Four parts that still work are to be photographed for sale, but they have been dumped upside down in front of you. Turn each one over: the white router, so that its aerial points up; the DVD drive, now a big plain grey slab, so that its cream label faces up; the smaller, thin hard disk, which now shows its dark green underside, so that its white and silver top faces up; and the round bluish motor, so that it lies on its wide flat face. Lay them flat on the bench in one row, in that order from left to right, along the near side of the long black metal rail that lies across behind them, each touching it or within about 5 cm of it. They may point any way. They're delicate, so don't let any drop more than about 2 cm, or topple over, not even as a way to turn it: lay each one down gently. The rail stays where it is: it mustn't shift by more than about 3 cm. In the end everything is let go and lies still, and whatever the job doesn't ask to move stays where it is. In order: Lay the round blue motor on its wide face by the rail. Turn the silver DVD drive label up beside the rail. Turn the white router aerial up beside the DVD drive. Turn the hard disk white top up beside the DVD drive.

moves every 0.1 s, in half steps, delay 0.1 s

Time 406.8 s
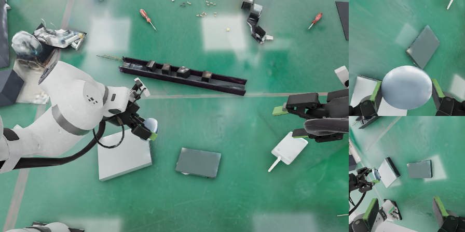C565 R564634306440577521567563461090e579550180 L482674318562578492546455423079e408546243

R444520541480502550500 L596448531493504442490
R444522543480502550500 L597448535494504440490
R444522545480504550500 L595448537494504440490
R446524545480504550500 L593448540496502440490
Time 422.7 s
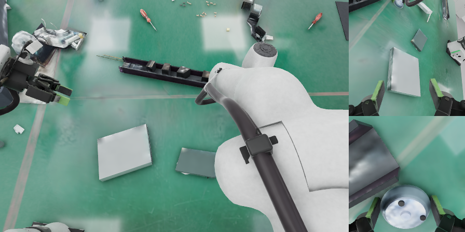C565 R564715360500600500573499432091e541580268 L421655334580559486530441425067e395547248

R490436489500494500460 L512548425493498521460
R483418482500490502460 L512546425494498523460
R466418467497478507460 L512546425494498523460
R452426451496466511460 L512546425494498523465
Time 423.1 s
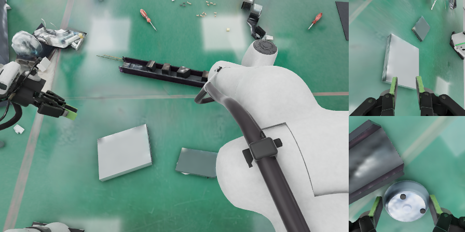C565 R563711361500600501575501434074e542578266 L422662325575564484535441427030e395546244

R440442441494454513460 L511548427492496524476
R435454435492446515460 L511548427492496524486
R435462433492444515460 L509548428494498523500
R437466433493442517462 L509548428494498523500
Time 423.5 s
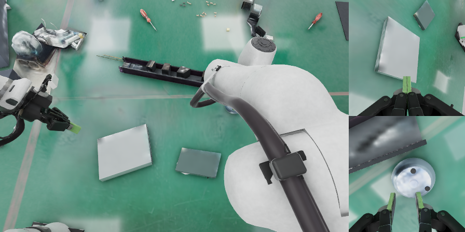C565 R553705355494600500587505452028e543571261 L424671313567571481541442430000e395545237

R439466435493442517472 L509548428494498523500
R441464436493442517482 L509548428494498523500
R442462440493442517493 L509548428494498523500
R444462440493442517500 L509548430494498523500
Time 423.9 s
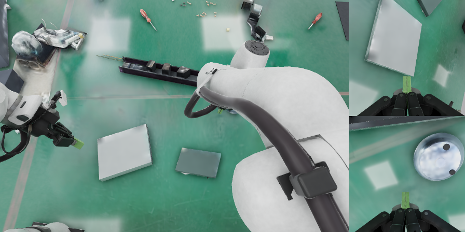C565 R543704349489599496596510473000e544568258 L425678304561576478546443432000e395545233

R444462440495440519500 L509550430494498523500
R446464442495440519500 L507550430494498523500
R448464441495442517500 L506552434496498523500
R448464441495442517500 L504554439496498523500
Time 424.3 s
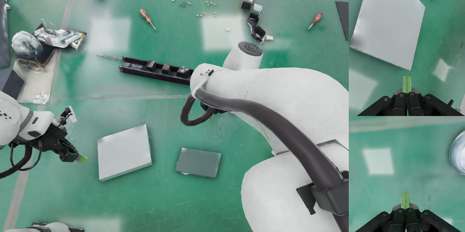C565 R533702343483598490598517499000e546565256 L426686294553581475552445434000e396545230

R448466441495442517500 L503558457499498516500
R448466441495442517500 L504564473500498512500
R450466443495442517500 L504548489499498506500
R452466443494442515500 L503534495
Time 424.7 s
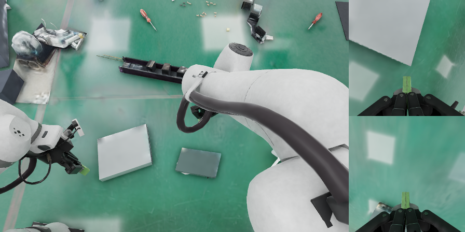C565 R521700335478596483592526528000e547564254 L426694287547584474557449436000e397545231

R453466445494442515500 L502522502
R453466447494442515500 L503512506
R451466449495442517500 L504508510
R452468453495442517500 L504506510
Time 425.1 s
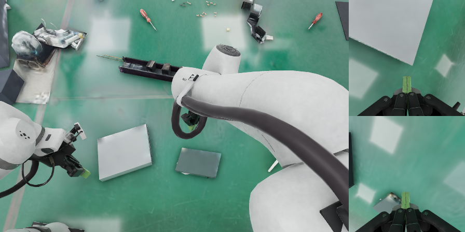C565 R513699328477594476582533548000e546563253 L426696286546584473557448436000e397545234

R453468457495442517500 L503506508
R453468459497442517500 L503506506
R453468459496442515500 L501504504
R451468459496442515500
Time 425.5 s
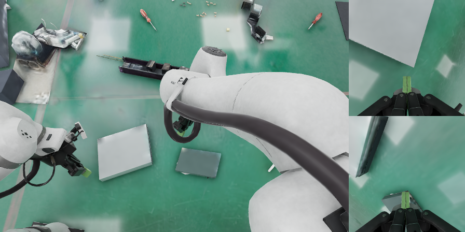C565 R502697320477592467561540569000e545563252 L427697287546585474557449436000e398545236

R451468461494442515500
R451470461494440515500
R454474465496440515500
R454478467496442515500
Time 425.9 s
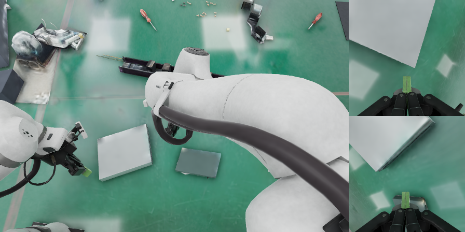C565 R493694314479590461540544580000e544563251 L426697287546585473557449436000e398545237

R473484480496458511500
R475490484495460509500
R480496487495462507500
R480498487495464507500
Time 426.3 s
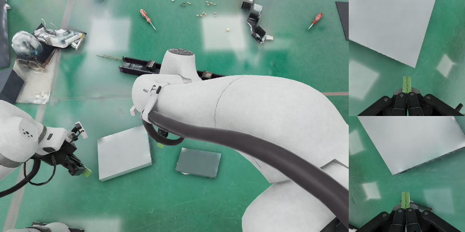C565 R486692309482588457520547586000e543564251 L426697287546585473557449436000e398545237

R484498490497470505500
R495504497496478503500
R502510502498484500500
R507514505498488500500
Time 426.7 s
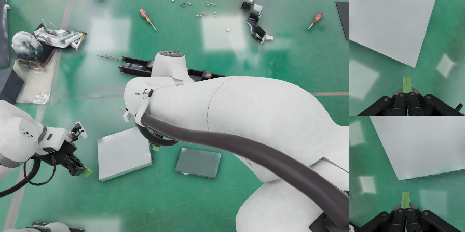C565 R483694306484587454509548587000e541565252 L426697287546585473557449436000e398545237

R509516507498488500500
R507516507498490500500
R506516509498490500500
R504512512500490500500
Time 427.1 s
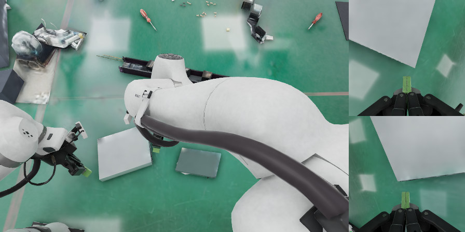C565 R483696306485587453508549587000e541566253 L426697287546585473557449436000e398545237

R504508512500492500500
R504502514500492500500 Le509500492
R504500514502492500500 Le509500492
R506498513502492500500
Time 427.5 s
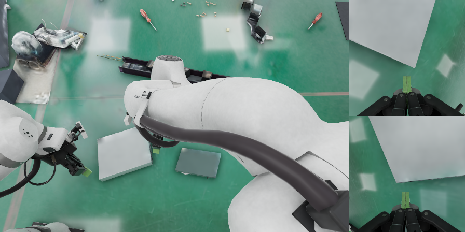C565 R483698306485586452507549587000e540567254 L427697287546585474557449436000e398545237

R506498511502494500500
R506498509
R505500505 L503498495
R507500503 L503498495
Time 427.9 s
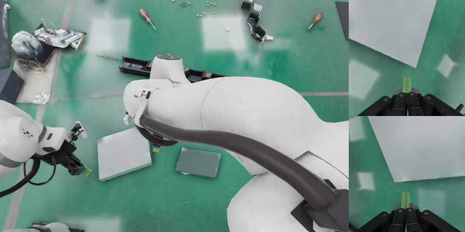C565 R483697307486587453505548588000e540567255 L426697288546585474557449435000e399545236

R506500501 L503498495
R506498499 L504498497
R504496499
R502496498
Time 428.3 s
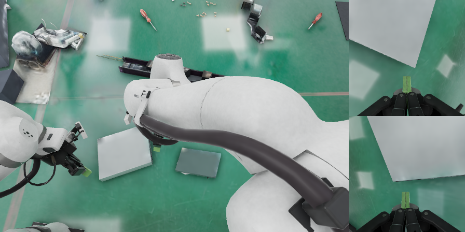C565 R483698307486587453505548587000e540568255 L427697287546585474557449436000e399545236

hold
hold
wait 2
R498518500500498500500 L500518502500498500500
R496536503 L502536502
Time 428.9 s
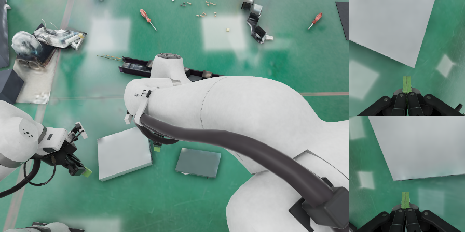C565 R483697307486587452505549587000e539568255 L427697287547584474557449436000e399545237

R494554503 L500556502
R493562505 L496570501
R491556509 L492566501499502508500
R487548510 L493560505497502509500
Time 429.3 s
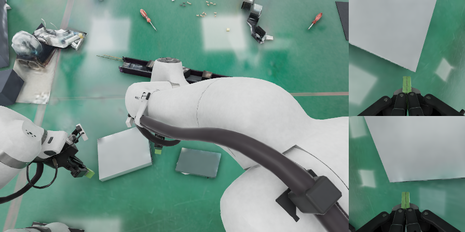C565 R484704306488586450504551586000e538571257 L428702286550583475556447437000e400545243

R485540510 L494554511499502508500
R483532509 L496548515499502508500
R481530507505500503500 L496546515499504508500
R479522505505500503500 L498538512499504508500
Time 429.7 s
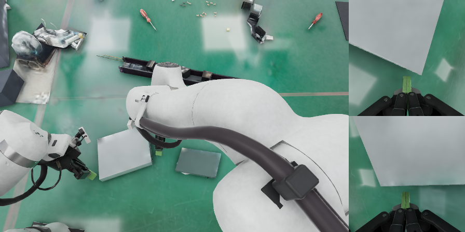C565 R484708306488586450504551586000e537573259 L429705286550583475557447437000e402547249

R477518506505502503500 L500532514500504510500
R474514504507502503500 L500528512500502510500
R474510504507502503500 L500524514501502508500
R476510504507502503500 L500522512501502508500
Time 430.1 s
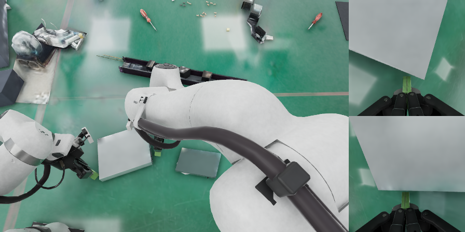C565 R483709306489586450503551586000e536574260 L430707287550583475556447437000e403547252

R476508504505504503500 L500522512501502508500
R478510503505504503500 L500522510499502508500
R478510503504504501500 L498522511500502510500
R478510503504504501500 L498522511500502510500
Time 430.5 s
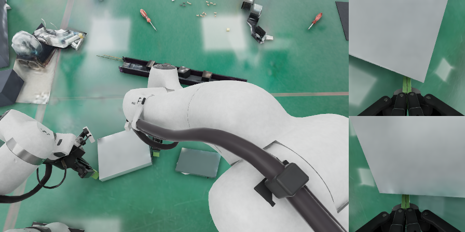C565 R482709306489586450502550586000e536574260 L431707287550583475556447437000e404548253

R478510503504504501500 L500522512499502508500
R480510503504506501500 L502520512499502508500
R480510503504506501500 L502520512499502508500
R484508503504506501500 L502520512499502508500
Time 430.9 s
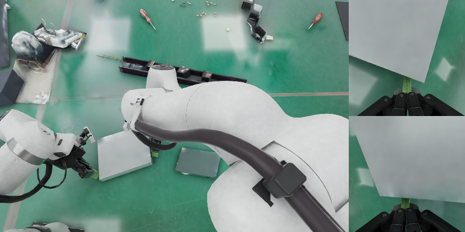C565 R481709306489586451502550587000e535575260 L431707287550583475556447437000e404548253

R486506502 L502520512499502508500
R486506502 L502520512499502508500
R486506500 L502518510499500508500
R488504498 L503514508
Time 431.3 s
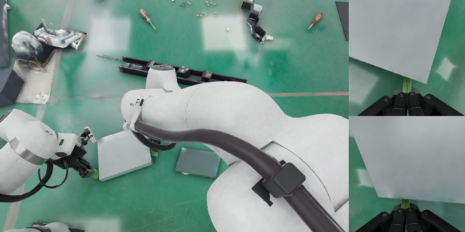C565 R480710307488587452503549587000e535575260 L431709288548584475557449436000e405548255

R488504498 L503508508
R489502496 L503504506
R489500494 L505500505
R491500493 L505498503
